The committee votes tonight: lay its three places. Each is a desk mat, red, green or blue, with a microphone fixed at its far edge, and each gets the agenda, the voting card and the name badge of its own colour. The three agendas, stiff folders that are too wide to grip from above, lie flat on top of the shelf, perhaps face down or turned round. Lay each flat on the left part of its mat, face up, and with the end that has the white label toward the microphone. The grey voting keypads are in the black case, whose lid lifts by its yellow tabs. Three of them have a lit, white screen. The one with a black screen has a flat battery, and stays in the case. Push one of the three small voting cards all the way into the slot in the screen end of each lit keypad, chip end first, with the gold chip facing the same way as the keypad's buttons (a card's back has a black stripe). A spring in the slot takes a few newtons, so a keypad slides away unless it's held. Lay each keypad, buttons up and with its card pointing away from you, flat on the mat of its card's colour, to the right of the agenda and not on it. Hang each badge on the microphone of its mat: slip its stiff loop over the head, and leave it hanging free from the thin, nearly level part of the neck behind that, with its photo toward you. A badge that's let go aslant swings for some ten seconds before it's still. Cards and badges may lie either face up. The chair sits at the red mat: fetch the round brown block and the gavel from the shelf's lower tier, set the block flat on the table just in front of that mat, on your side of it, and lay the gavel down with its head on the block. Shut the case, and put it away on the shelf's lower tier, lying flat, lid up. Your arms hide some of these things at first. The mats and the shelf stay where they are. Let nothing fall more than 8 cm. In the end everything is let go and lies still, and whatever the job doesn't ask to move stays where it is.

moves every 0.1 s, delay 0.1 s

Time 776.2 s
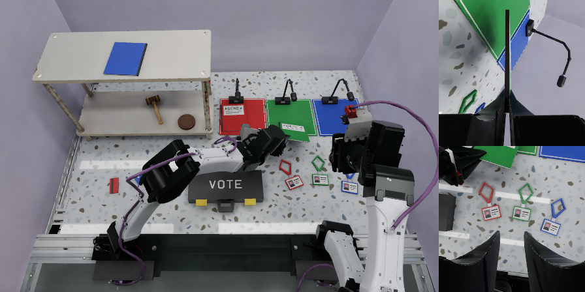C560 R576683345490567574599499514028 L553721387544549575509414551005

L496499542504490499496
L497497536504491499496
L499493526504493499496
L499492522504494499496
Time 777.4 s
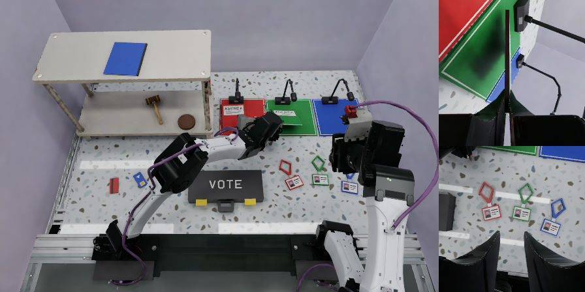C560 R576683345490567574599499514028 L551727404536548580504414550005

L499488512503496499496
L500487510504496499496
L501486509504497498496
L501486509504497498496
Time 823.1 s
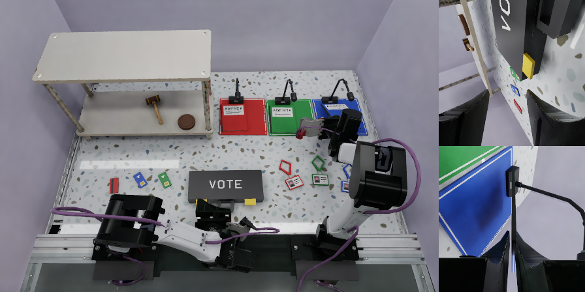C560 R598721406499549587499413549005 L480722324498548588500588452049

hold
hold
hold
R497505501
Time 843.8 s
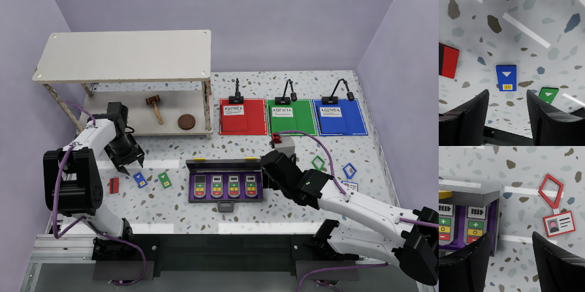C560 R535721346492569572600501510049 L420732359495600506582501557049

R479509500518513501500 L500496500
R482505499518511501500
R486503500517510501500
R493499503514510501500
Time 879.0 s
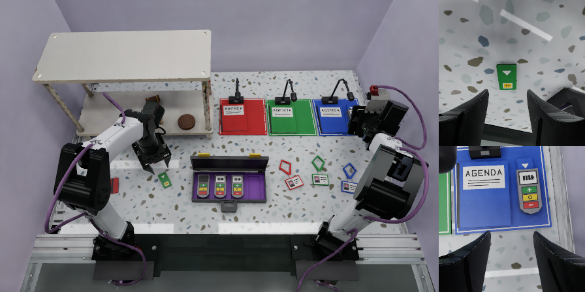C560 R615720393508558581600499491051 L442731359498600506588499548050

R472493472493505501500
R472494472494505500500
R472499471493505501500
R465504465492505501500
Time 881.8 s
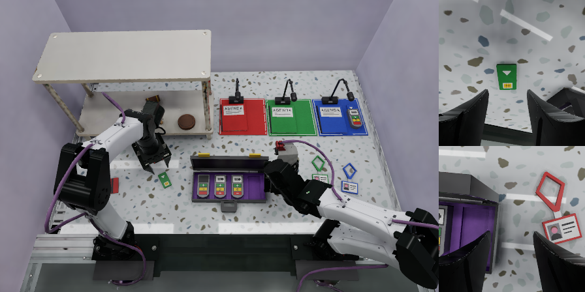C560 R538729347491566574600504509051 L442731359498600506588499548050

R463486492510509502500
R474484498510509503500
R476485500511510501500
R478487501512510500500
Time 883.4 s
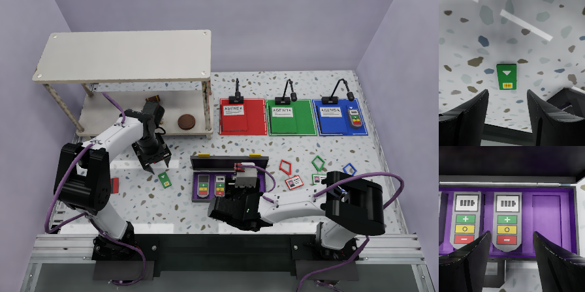C560 R511731340500552586600501500051 L442731359498600506588499548050

R500487503507502497500
R502486504507502497500
R502486503506502497500
R502487503506501497500
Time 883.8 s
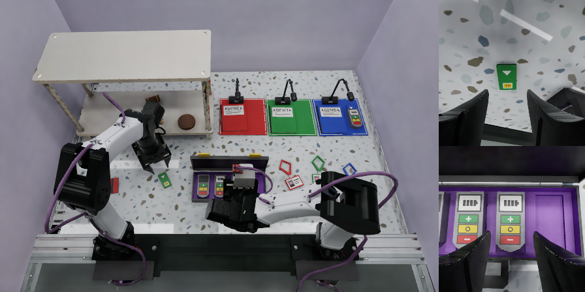C560 R511731340500551586600501499051 L442731359498600506588499548050

R503488503506501497500
R503489502505501497500
R503492502504501498500
R502495502
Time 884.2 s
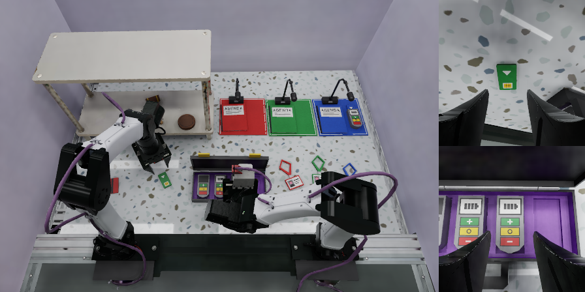C560 R511728341502547588600499498051 L442731359498600506588499548050

R502498501
hold
hold
hold
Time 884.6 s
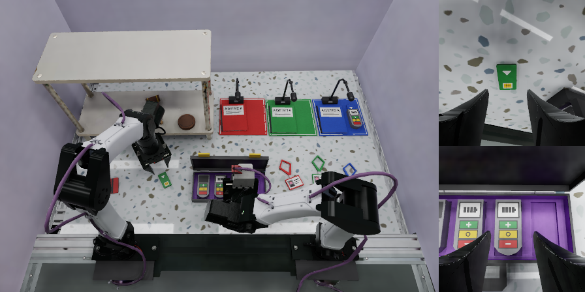C560 R511727341503546589600498498051 L442731359498600506588499548050

hold
R499503500 L500504499
R498506502 L500507499
R498510503 L500513498
R497513505 L499518497
R499514504 L499518496
R501514504 L499517496
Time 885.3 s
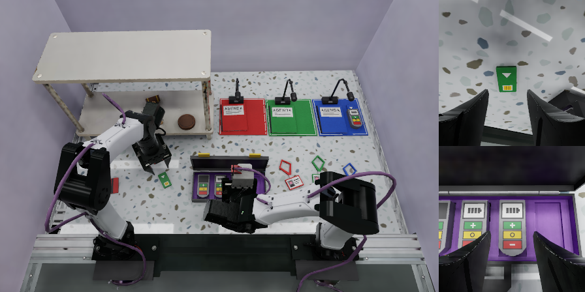C560 R509728342501545589600501498051 L442734358498600506588499548050

R502513503 L500515498501499500500
R503513504 L500515498
R504513504498500497500 L499515497
R505512503498500497500 L499515498
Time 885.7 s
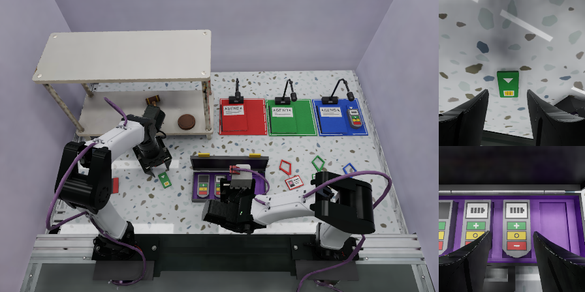C560 R509729342501545589600501498051 L442736358498600506588499548050

R505511502498499497500 L500515498
R505510501 L500514498
R505510501 L499511498
R505509501 L499508498
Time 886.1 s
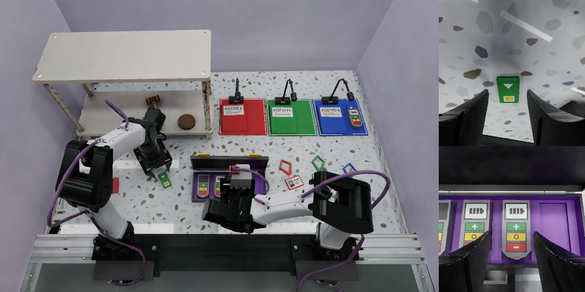C560 R509730342501545589600500499051 L442739358498600506588499548050

R504508501 L499507498
R502506500 L499507497
R500505499 L499507496
R499503498 L499505497
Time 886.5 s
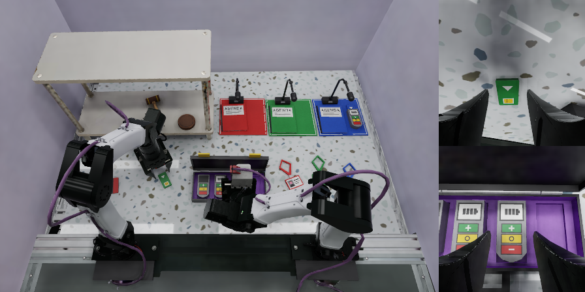C560 R510731343502546589600498499051 L442740357498600507588499548050

R499501499 L500503499
hold
hold
hold
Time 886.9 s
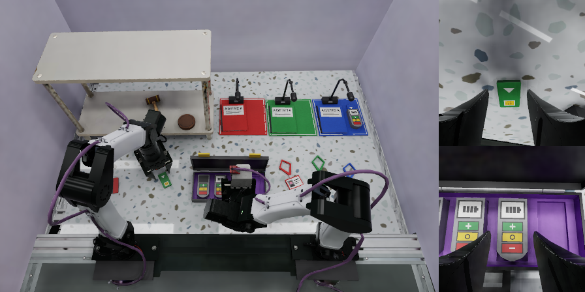C560 R510732343501547588600499499051 L442740357498600507587499549050

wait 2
R500502500 L500503499
R500504500 L500505500
R500507500 L500507500
R500509500 L500507501
R500509501 L500505502
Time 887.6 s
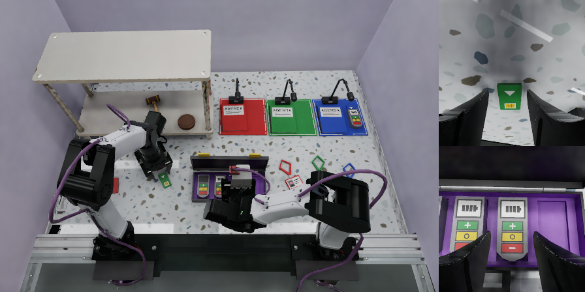C560 R510734343502547588600498499051 L442742357498600506587499549050

R499508501 L501503502
R498507501 L501502502
R498505501 L501502502
R498503500 L501502502
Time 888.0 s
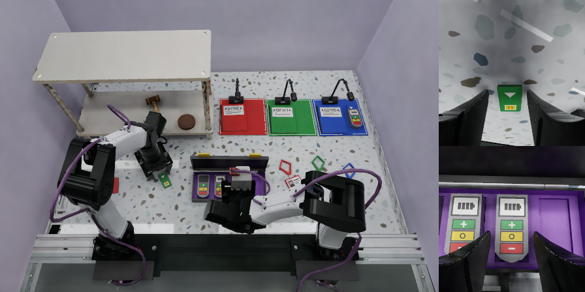C560 R510736343502547588600498499051 L442743357498600506587499549050

L501502502
L501502502
L501502502
L501502502
L501502502
L500502502
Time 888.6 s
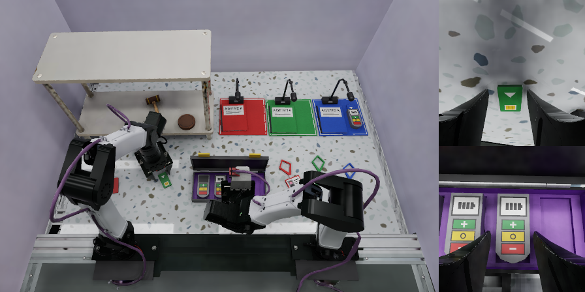C560 R510736343502547588600498499051 L442743357498600506587499549050

L500502502
R501500501501501501460 L501502502500500501460
R501500501501501500460 L501502502500500501460
R501500500500501500460 L500502501500500501461
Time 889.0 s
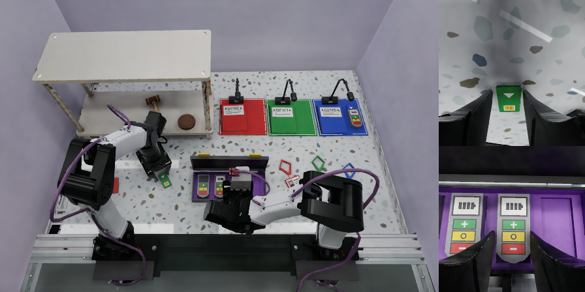C560 R509736343501547589600499499039 L442743357498600507587498549029

R501500500500501500461 L498502500500500501472
R501500500500501500461 L498502500500500501472
R501500500500500500461 L499502500500500501472
R501493500 L499496500
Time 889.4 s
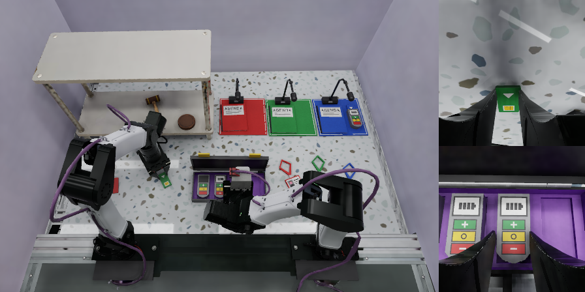C560 R510736343501546589600499499040 L442743357498600507587498550029

R501487500 L499489500
R499475500 L499476500
R497463499 L499464500499499501490
R483456496499493502490 L499452501500493501490
R473455492498488504490 L500445501501488501490
R463461487497481505490 L498445497500481501490
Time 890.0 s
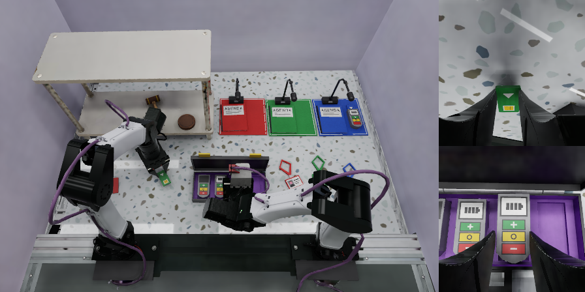C560 R508728343500547588600499500040 L442735359497600507585499553029

R454467483497475505490 L496448493498476502490
R460474486498479504490 L496461491497481501490
R456473488498477506490 L495462490497479502490
R453471490499475507490 L493459489498477502490
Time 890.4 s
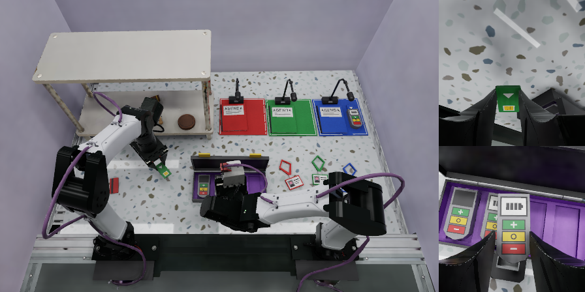C560 R501725340486551585598498518040 L442726358495600505574501567029

R449467493500471509490 L493456491499476502490
R447464496501469511490 L493456492501477502490
R450466501502468510490 L493466491500483501490
R455469504503468509490 L494476491499489501490
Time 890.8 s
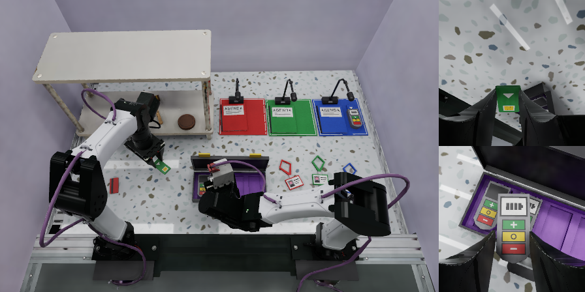C560 R490721338465552577591502541040 L442718357493600503559502581029

R459473503504467507490 L495483492499494501490
R460474499504466506490 L496484495500497500490
R458472494505465507490 L497484497
R458471490505464507490 L497484497
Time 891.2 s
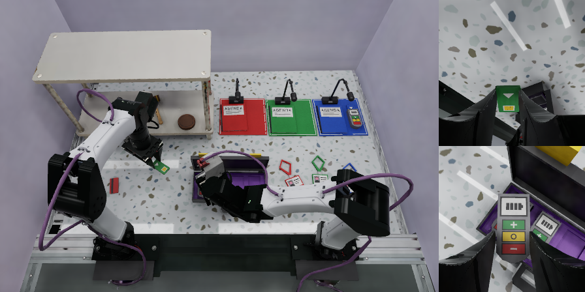C560 R484720340447554566578501562040 L441717356492600501555504583029

R459470488506467508490 L498486498
R461469487506470509490 L499490498
R466469491505478510490 L499496498
R471469495505485510490 L503500497
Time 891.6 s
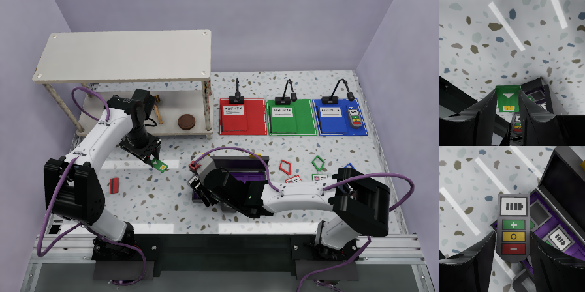C560 R478720337434555551561501579040 L441713356492600502555502584029

R475468499505490511490 L506501496
R477467500505493511490 L509502496
R478468501505494511490 L510502495
R479468502504495511490 L512502494
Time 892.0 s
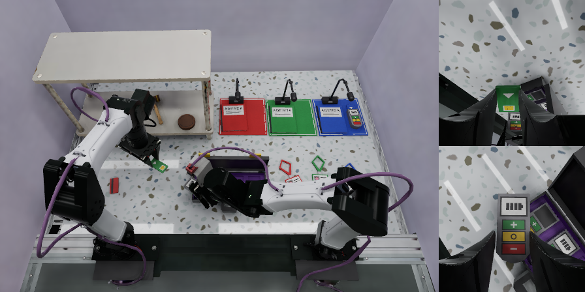C560 R477719336431555548557500582040 L441713355492600502553503585029

R481470502504496511490 L512503492
R486477502503497509490 L511503492
R493486501502499506490 L507504493
R497492501501500503490 L505505494
